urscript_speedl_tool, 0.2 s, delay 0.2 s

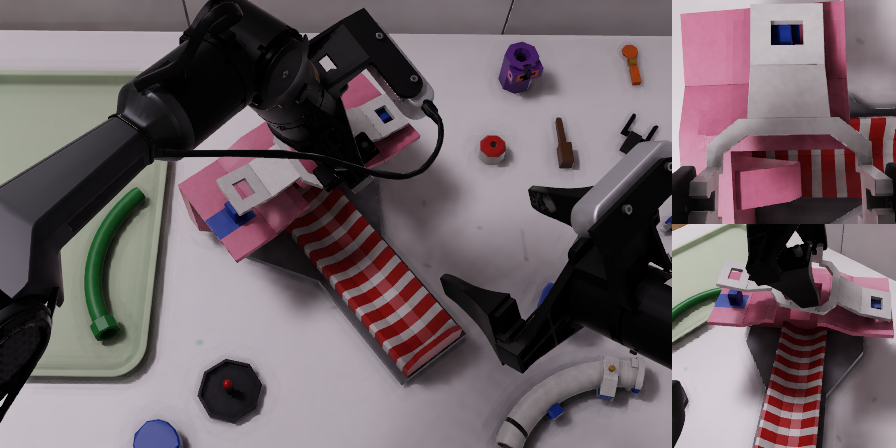R 120 614 274, -65 48 60, 70 5 72, 100. L -19 691 424, 21 93 28, 58 11 -81, 78. Camera 864, -1 90 43, 100 1 0

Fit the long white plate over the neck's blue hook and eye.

speedl(in_tool([0.000, 0.000, 0.000, 0.00, 0.00, 0.00]), a=5) # right
rq_move(0) # right
speedl(in_tool([-0.001, 0.004, 0.001, 0.00, 0.00, 0.00]), a=5) # left
rq_move(83) # left
